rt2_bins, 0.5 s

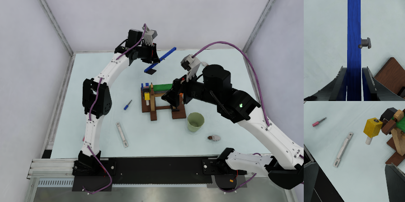R 203 -45 355, 52 78 -34, 71 -62 -33, 67. L 522 -2 178, 48 -69 -54, -61 -70 37, 14. Camera -185 7 961, 50 2 -87, 0 -100 -3

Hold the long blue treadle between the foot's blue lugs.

0 109 145 151 93 65 141 14 61 128 180 106 187 160 255
